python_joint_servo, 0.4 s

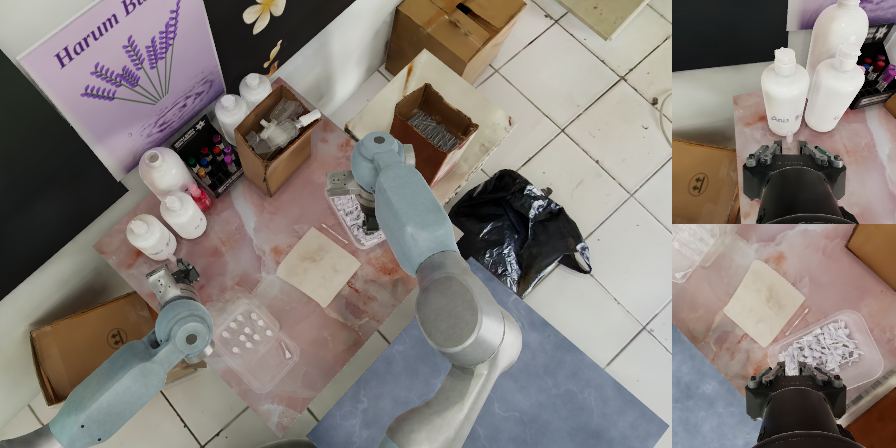R joints -130 -37 65 60 41 -14 -66, 488 -515 60, -10 4 -99, 91 -39 -10, 21. L joints -4 -88 53 -74 -108 9 -79, 609 -102 37, 64 5 -77, 8 -100 0, 25. Camera 213 -298 1233, 26 -13 -96, -44 -90 0
right.servo_j([-2.262, -0.639, 1.130, 1.049, 0.713, -0.240, -1.154])
right.gripper.move(0.021)
left.servo_j([-0.062, -1.540, 0.918, -1.293, -1.893, 0.150, -1.380])
left.gripper.move(0.025)

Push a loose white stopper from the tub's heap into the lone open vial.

right.servo_j([-2.273, -0.631, 1.131, 1.063, 0.717, -0.247, -1.133])
right.gripper.move(0.020)
left.servo_j([-0.099, -1.546, 0.979, -1.260, -1.939, 0.116, -1.343])
